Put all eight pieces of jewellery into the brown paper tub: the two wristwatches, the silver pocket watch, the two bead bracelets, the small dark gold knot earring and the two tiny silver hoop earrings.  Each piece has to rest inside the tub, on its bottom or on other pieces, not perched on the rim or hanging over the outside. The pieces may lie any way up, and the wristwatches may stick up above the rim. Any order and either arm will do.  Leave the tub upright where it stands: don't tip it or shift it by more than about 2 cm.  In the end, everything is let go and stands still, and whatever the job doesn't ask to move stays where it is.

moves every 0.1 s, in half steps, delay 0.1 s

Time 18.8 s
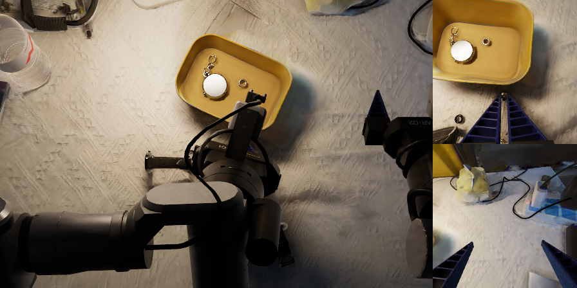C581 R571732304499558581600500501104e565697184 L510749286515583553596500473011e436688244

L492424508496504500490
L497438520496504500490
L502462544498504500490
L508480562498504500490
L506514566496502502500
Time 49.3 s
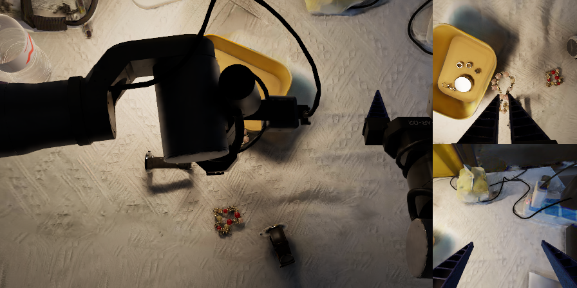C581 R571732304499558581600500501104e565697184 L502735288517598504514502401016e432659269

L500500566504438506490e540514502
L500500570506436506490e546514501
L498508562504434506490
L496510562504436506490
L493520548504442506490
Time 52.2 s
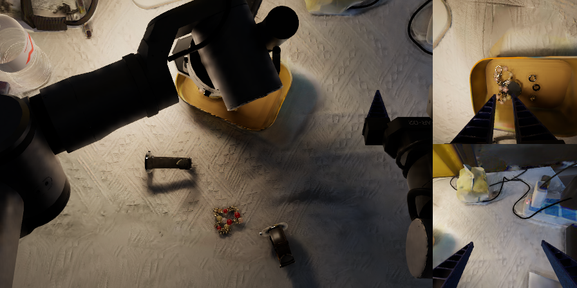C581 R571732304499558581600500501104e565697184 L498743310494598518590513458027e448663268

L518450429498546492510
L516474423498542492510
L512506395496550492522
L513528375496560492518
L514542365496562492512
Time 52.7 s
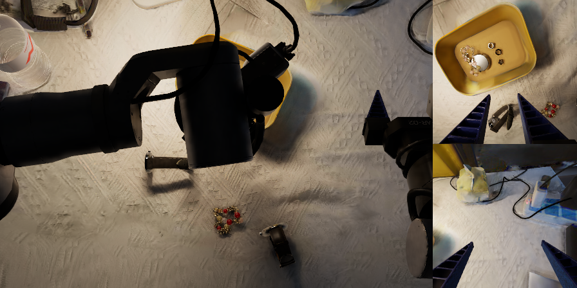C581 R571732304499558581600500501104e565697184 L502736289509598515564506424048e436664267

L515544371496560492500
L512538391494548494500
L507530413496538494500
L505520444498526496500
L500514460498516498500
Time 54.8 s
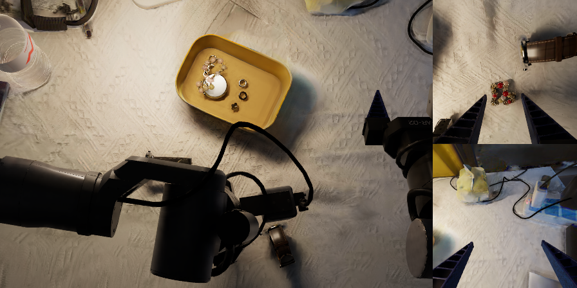C581 R571732304499558581600500501104e565697184 L505752258521598504520500402056e429673259

L500508498
L500504500500500500460
L500502500500500500460
L498502500500498502460
L498502500500498502472
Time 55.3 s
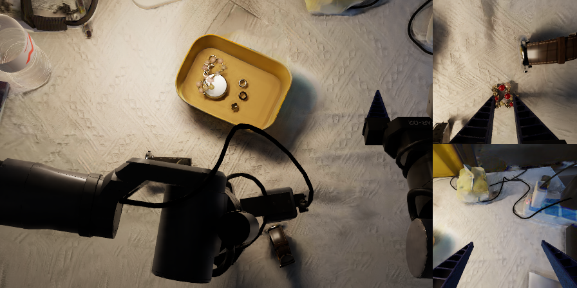C581 R571732304499558581600500501104e565697184 L505753258521598504520500402029e429673258

L498502500500500500472
L498502500498500500472
hold
hold
hold
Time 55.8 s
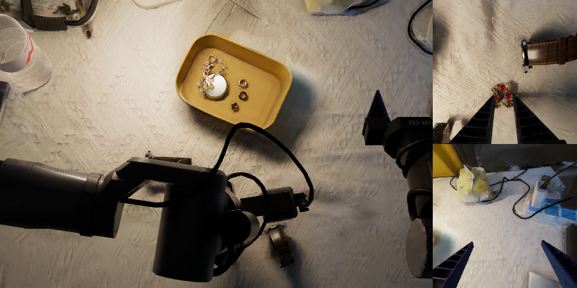C581 R571732304499558581600500501104e565697184 L505753258521598504520500402029e429673258

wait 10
L496488508
L495474514502500502490
L497448548506500502490
L496430572506502502490
L494430609508502504490
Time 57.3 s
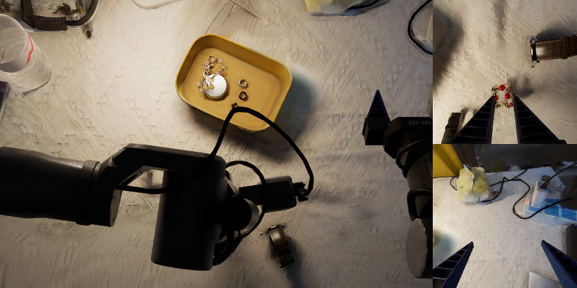C581 R571732304499558581600500501104e565697184 L503746263519598505519501402029e429669261

L491440625508500506490
L488454637508498506490
L488466637508500506490
L489486625508498504490e523486513
L492502609508498504490e528498506
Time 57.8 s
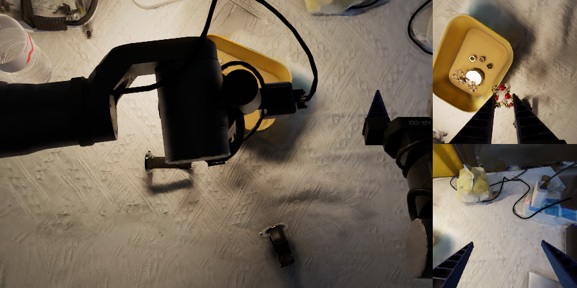C581 R571732304499558581600500501104e565697184 L500735295514598511517508402029e432658269

L490526577504498504490
L491536559504498502490
L492534535504500502490
L493528520
L496520508
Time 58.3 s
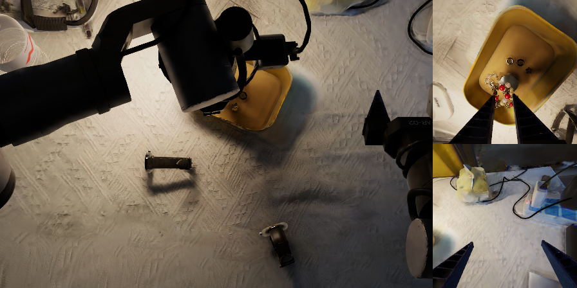C581 R571732304499558581600500501104e565697184 L498742311512598515516513402029e437660269

L498514506
L500508504
L500506502
hold
hold
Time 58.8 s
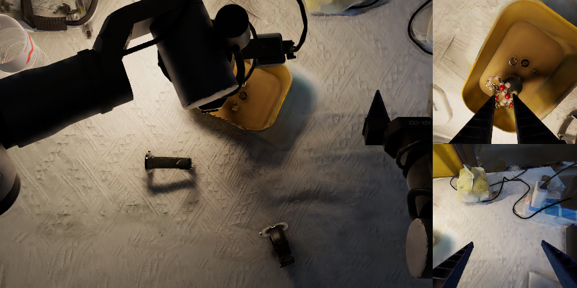C581 R571732304499558581600500501104e565697184 L497745312512598515517513402029e438661269

hold
hold
L502498500502500502514
L502498500502500502512
L502498498500500500510
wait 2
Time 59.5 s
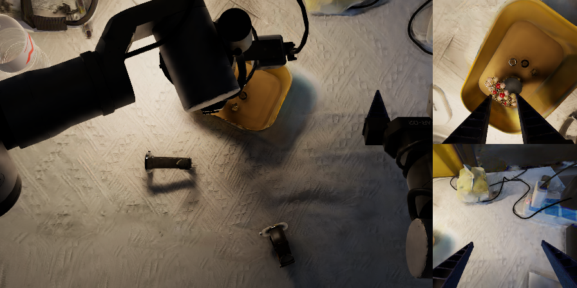C581 R571732304499558581600500501104e565697184 L498745312511598516517514402040e438661269

hold
L500484496500502496500
L497470490498504494500
L490452472495508490500
L486440459493510486500
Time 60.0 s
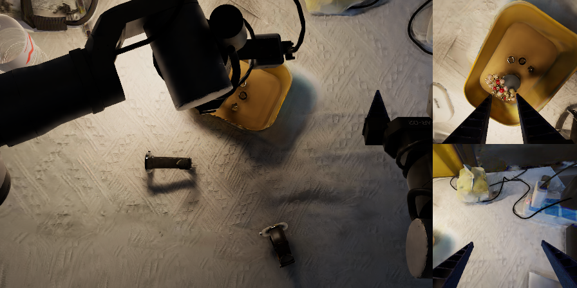C581 R571732304499558581600500501104e565697184 L497741310515598515515512402040e433660268

L474454435493512482508
L469470418493514480508
L462490396491516480511
L460500390493518478507
L461516406493514480500e418508433
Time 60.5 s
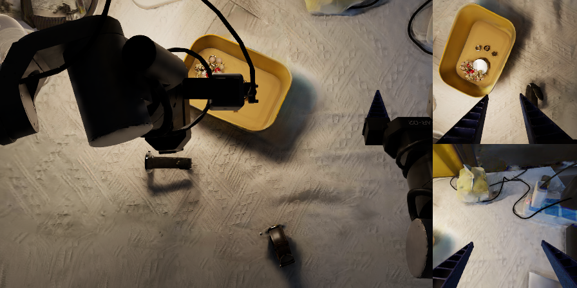C581 R571732304499558581600500501104e565697184 L490732294530595507506505400051e413657262

L468522428493512484500e441510441
L480522457495506490500
L487520481496502494500
L496510494
L496504500
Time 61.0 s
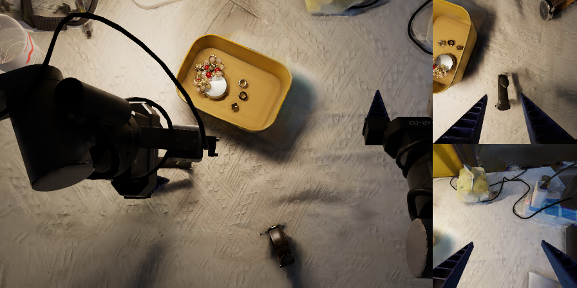C581 R571732304499558581600500501104e565697184 L483737278542591499497500400054e399658250

hold
hold
L498508500
L498518500500496500500
L498534500
L500548498500496500500
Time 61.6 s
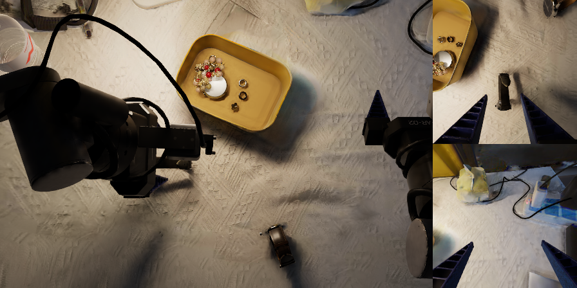C581 R571732304499558581600500501104e565697184 L482740279542591500499500400054e399659249

L498544496
L498536494
L500524500
L500518498
L500508498500500500460
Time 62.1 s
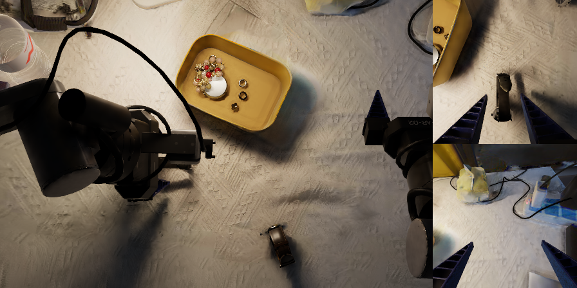C581 R571732304499558581600500501104e565697184 L482748278542591500500500400054e401663247

L500504498500500500460
L500502500500500500461
L500502500500500500480
L500502500500500500486
L500502500500500500486
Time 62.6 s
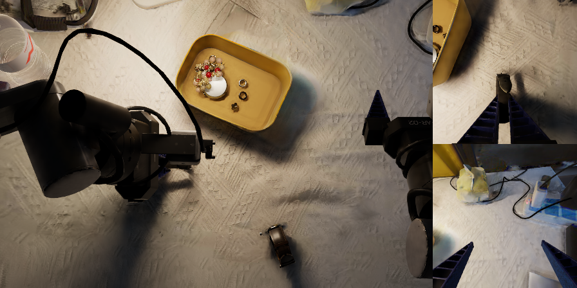C581 R571732304499558581600500501104e565697184 L482749278542591500501500400015e401664247

L500502500500500500486
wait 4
L504488504500496500490
L508478508500490500490
L527450522504480496490
L542430538506472494490
L557426551506468494490
L567430558506464494490
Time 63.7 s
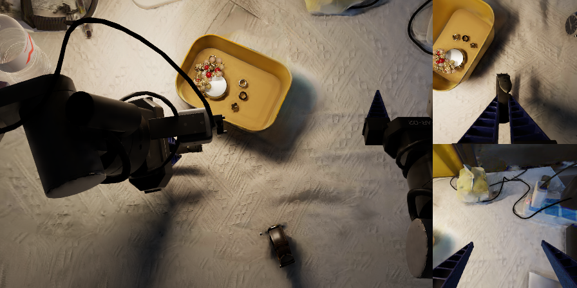C581 R571732304499558581600500501104e565697184 L488739284544590509520500402015e403663249

L572448570506464492490
L572468576506464492490
L564492572504464494490
L562504565504466494490
L549526545504466496490
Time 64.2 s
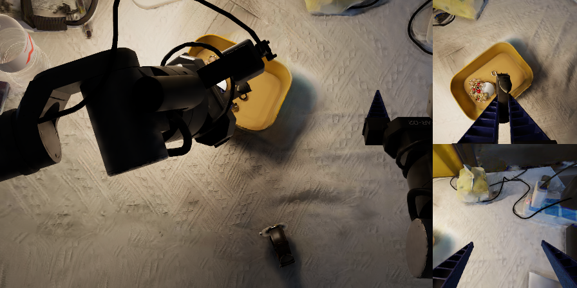C581 R571732304499558581600500501104e565697184 L506731302543586528553501415015e418669256

L538542526502470496490
L524552505500474496490
L516554497502478496490
L512542491500484498490
L508530492500488500490e519526479
